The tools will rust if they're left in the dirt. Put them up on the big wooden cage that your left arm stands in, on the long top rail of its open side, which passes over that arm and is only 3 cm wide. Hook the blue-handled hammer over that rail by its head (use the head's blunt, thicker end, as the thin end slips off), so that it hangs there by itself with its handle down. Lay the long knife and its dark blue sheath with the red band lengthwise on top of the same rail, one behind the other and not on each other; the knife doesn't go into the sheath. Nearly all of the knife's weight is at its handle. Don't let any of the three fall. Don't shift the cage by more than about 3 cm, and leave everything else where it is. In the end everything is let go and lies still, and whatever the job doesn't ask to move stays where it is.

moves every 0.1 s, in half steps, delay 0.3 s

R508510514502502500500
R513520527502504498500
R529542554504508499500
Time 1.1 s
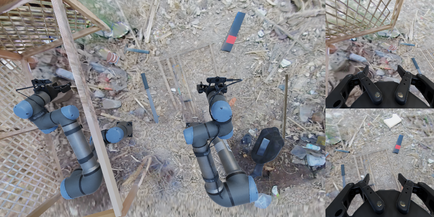C599 R541732272498589546600501502088 L319729272499588548600501501087

R536556569507510497500
R549572588508514499500
R552576595511514498500
R559582600511514498500
R558582598511512498500
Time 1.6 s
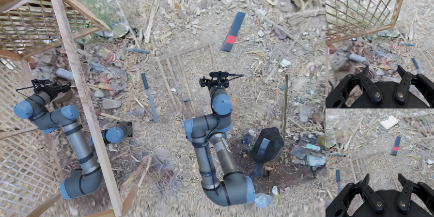C599 R547742284502587550600500496088 L319729272499588548600501501087

R560582598510512500500
R558582596512512500500
R558584596513512498500
R558584596513510496500
R560584596515510497500
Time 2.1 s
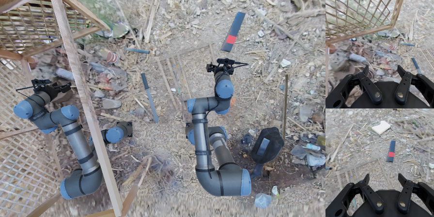C599 R561760307508582557599500486088 L319729272499588548600501501087

R562584594515510497500
R563586592515512497500
R562586594515510497500
R560586594517510495500
R560584594519510495500
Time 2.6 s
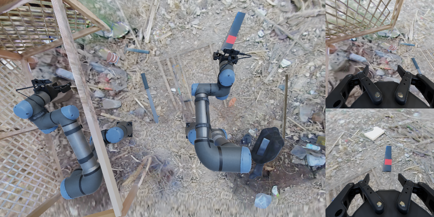C599 R574779329515575565597500477088 L319729272499588548600501501087

R557582589519510495500
R558580586519510495500
R547568569515508495500
R540558558513506494500
R526538537509504496500
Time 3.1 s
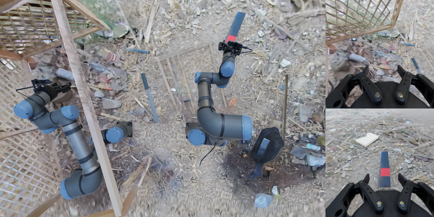C599 R588798350523564574595500470088 L319729272499588548600501501087

R520528526507502497500
R508512512
R505504507
hold
hold
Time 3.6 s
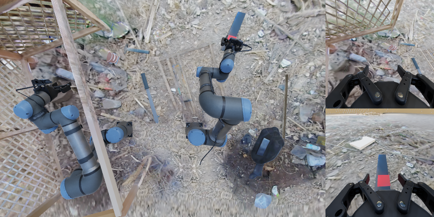C599 R594807358528557577594500467088 L319729272499588548600501501087

hold
R506510513
R510522524
R521546551
R529560566
R529572566
R523574553500502500500
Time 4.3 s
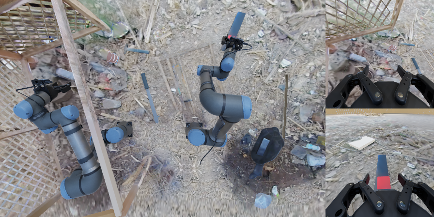C599 R595811363528557577594500467088 L319729272499588548600501501087

R513570531
R507566516
R502554502
R502544500
R502528500
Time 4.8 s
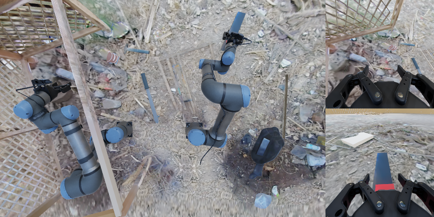C599 R600827374528557577594500466088 L319729272499588548600501501087

R502518500
R500508500
hold
hold
hold
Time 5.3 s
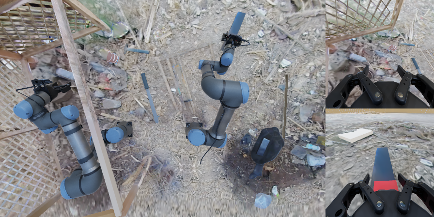C599 R600833374528557577594500466088 L319729272499588548600501501087

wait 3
R500500500500500500460
R500500500500500500460
R500500500500500500460
R500500500500500500460
R500500500500500500460
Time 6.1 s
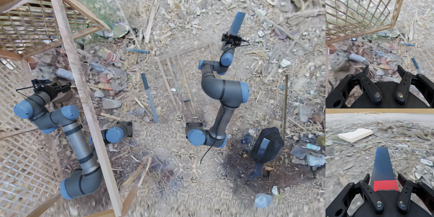C599 R600833374528557577594500466070 L319729272499588548600501501087

R500500500500500500460
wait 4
R500480500
R500462500
R494420501
R489394502
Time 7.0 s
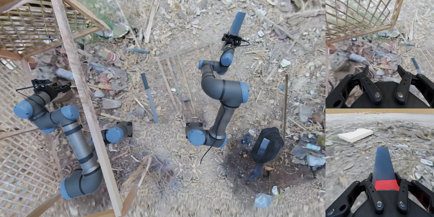C599 R600833374528557577594500466070 L319729272499588548600501501087

R462372499502498500490
R440370495500496500490
R413374488500494500490
R405380485500494500490
R394392477500494500490
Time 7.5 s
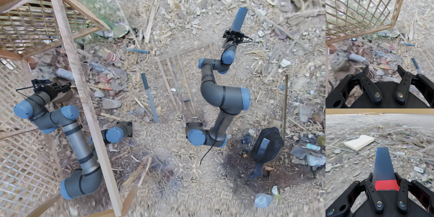C599 R594811373527558577594500467070 L319729272499588548600501501087

R393394475500494500490
R390400470500492500490
R388402468500492500490
R385408463500492500490
R385408463500492500490
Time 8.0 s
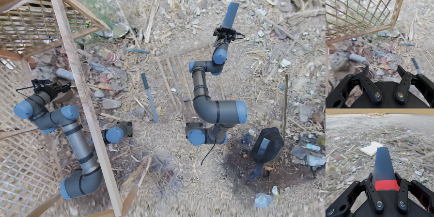C599 R571786368523558578596499472070 L319729272499588548600501501087

R385410463502490500490
R385408461502490500490
R385410461502490500490
R385408461500492500490
R385408463500490500490
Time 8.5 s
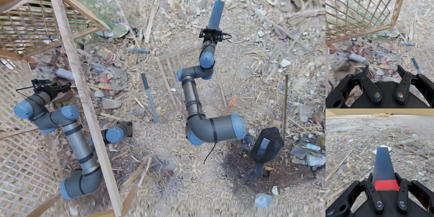C599 R545766360518558579598499479070 L319729272499588548600501501087

R385406463502490500490
R387404463502490500490
R387404461502490500490
R389402462502490500490
R389402460502488502490
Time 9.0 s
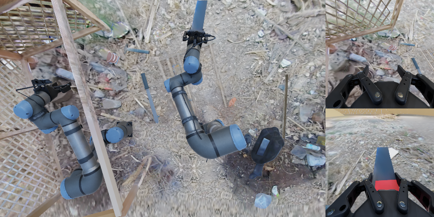C599 R518746351512558581599499486070 L319729272499588548600501501087

R389402460502488502490
R390402458502488502490
R392402456502490500490
R394402455500490500490
R393402452500488500490
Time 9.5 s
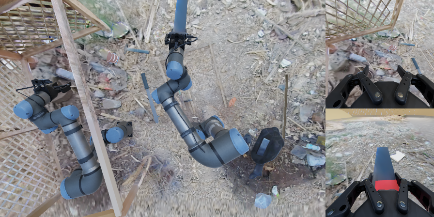C599 R492725342504558581600500495070 L319729272499588548600501501087

R393404452500488502490
R391406450500488502490
R391406448500490502490
R391408448500488500490
R389412448500488500490
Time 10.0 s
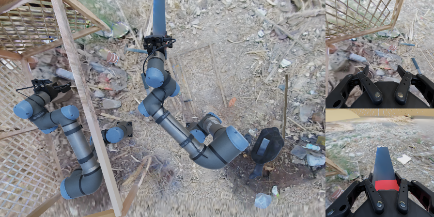C599 R468704331497558581600500504070 L319729272499588548600501501087

R390414446500488500490
R388416443500490500490
R388416443500490500490
R388418443498488500490
R387422441500488500490
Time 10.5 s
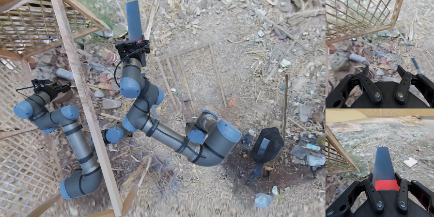C599 R442684319489558580599500513070 L319729272499588548600501501087

R387424441500488500490
R389430441502488500490
R393434442500488500490
R409450451500490500490
R424458458500494502490
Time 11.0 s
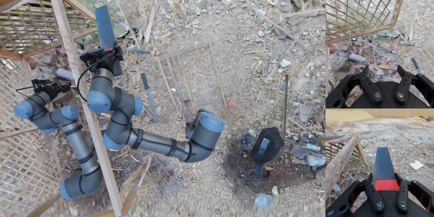C599 R416666306482559579597499523070 L319729272499588548600501501087

R452474473502496502490
R465480480
R485492491
R493494495
hold
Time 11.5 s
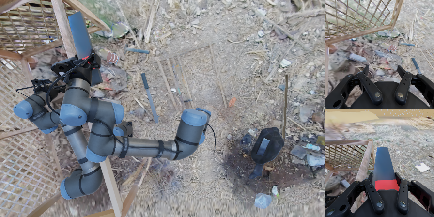C599 R400658297478558578596500528070 L319729272499588548600501501087

R502496498
R502496498
R502496498
R502496500
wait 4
R489500496
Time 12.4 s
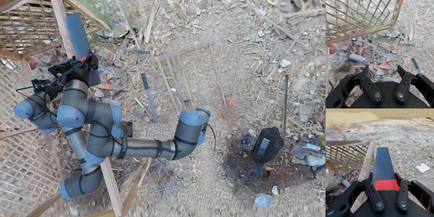C599 R399657297477558578596500528070 L319729272499588548600501501087

R475502493
R450504487
R432508484
R424506482
R428508483
R440510485
R448512487
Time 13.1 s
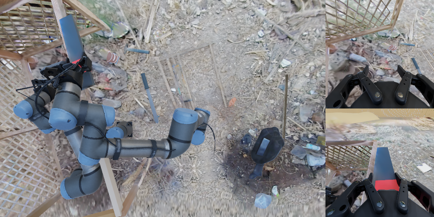C599 R389658294477558578596500528070 L319729272499588548600501501087

R469520492
R482526497
R496524499
R498512500
R498504500
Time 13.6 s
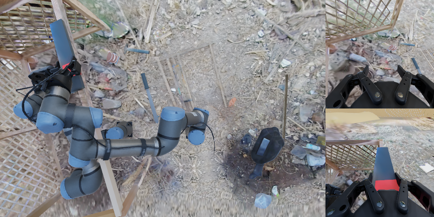C599 R379661292477558578596500528070 L319729272499588548600501501087

hold
hold
R498504500
R498504500
R498504500
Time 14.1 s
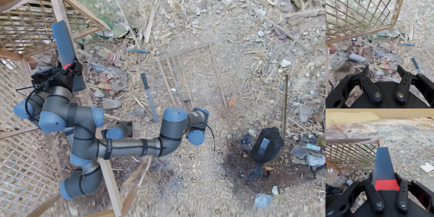C599 R379662292477558578596500528070 L319729272499588548600501501087

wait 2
R500502500
R500504500
hold
R502500498
R502502498
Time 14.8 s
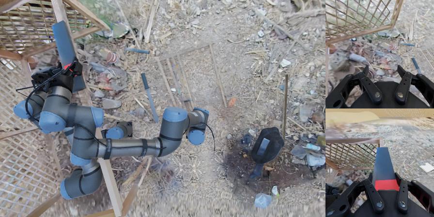C599 R379663292478558578596500528070 L319729272499588548600501501087

hold
R502502500
hold
hold
R502502500
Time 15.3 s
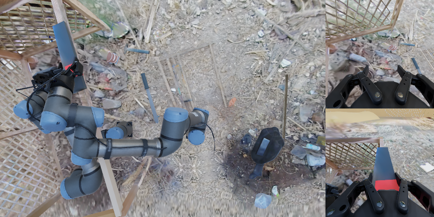C599 R379664292477558578596500528070 L319729272499588548600501501087

R502504500
hold
R500500500
hold
hold
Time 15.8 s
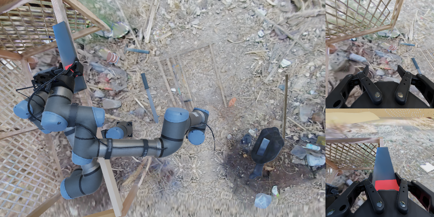C599 R379664292477558578596501528070 L319729272499588548600501501087

hold
hold
R500502500500500502518
R500500500500500502518
R500500500500500500518
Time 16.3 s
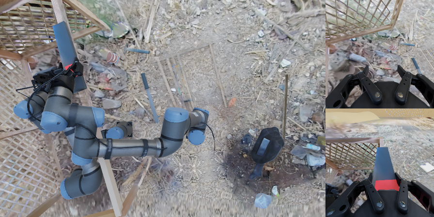C599 R379664292477558578596500528070 L319729272499588548600501501087

R502500500500500500512
hold
hold
hold
hold
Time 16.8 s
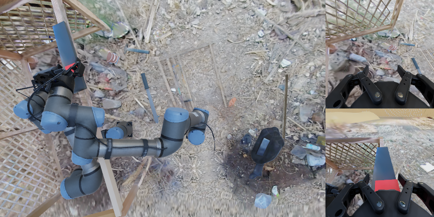C599 R379664292477558578596501528088 L319729272499588548600501501087

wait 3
R500482500502500500500
R500466500
R522438504508500501500
R540428505512498502500
R573414487519494507500
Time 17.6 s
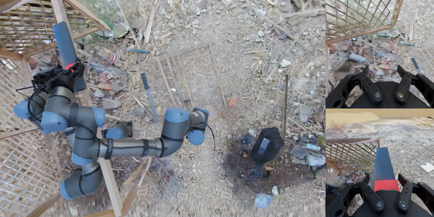C599 R380661292477557579596501528088 L319729272499588548600501501087

R592412464521492510500
R609428438524490512500
R606444430524490514500
R604484427524488514500
R601508433520490514500
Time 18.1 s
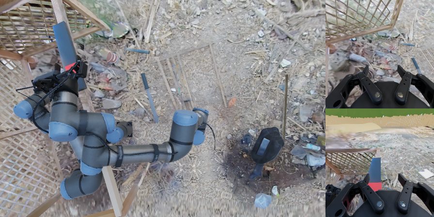C599 R395643287470545584595502532088 L319729272499588548600501501087

R591558445515492509500
R581588456509494506500
R556622473504496501492
R539634485500496498492
R519642497497498493485
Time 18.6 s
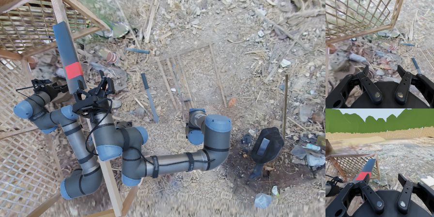C599 R418649273461529587592506540088 L319729272499588548600501501087

R512644500494498491493
R505644507492500490486
R503646507489502492492
R501646508489502492492
R501646506490502490500
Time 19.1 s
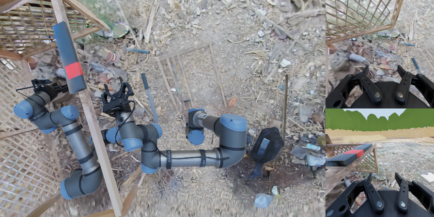C599 R423681271460533586591502541073 L319729272499588548600501501087

R501646508490502490500
R501648506488504490500
R501648504487506492500
R504648501489506494500
R505648497491504496500
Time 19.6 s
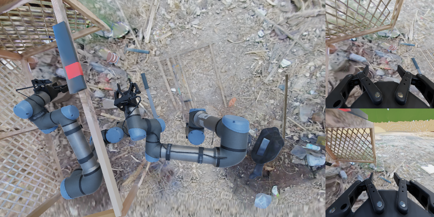C599 R424714273465543583592499539065 L319729272499588548600501501087

R505648495491504496500
R504646489490504498500
R504646487492506499500
R505646481494504501500
R506646479494504499500
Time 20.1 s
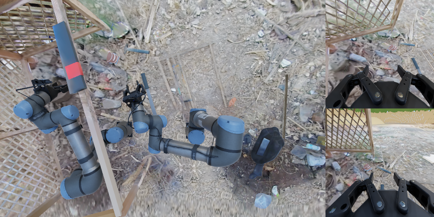C599 R425748272470552580593499536065 L319729272499588548600501501087

R507644475496504501500
R507644475496504499500
R511640473498504500500
R512634476496504497500
R512610478
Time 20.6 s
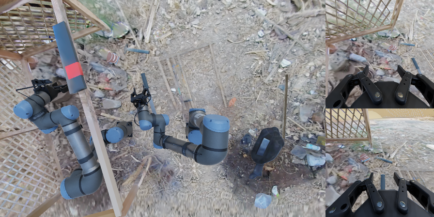C599 R426781267472555579595501532065 L319729272499588548600501501087

R511592484
R508560487498502498500
R507544493
R503518496
R500510498
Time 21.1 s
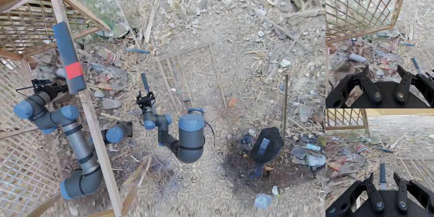C599 R429806263474557578595501530065 L319729272499588548600501501087

hold
hold
R496510511
R491522525
R483544552
R478556567500502500500
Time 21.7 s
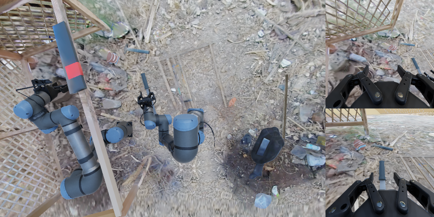C599 R429808263475557578595500530065 L319729272499588548600501501087

R480568567
R484570556
R490570533
R495566517
R500554502
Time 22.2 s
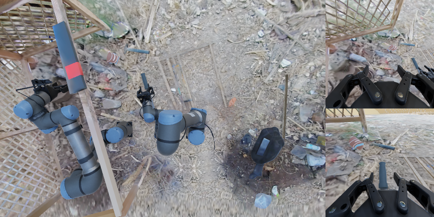C599 R425820276476557578596501529065 L319729272499588548600501501087

R502544502
R500526500
R500516500
R500506500
R500504500
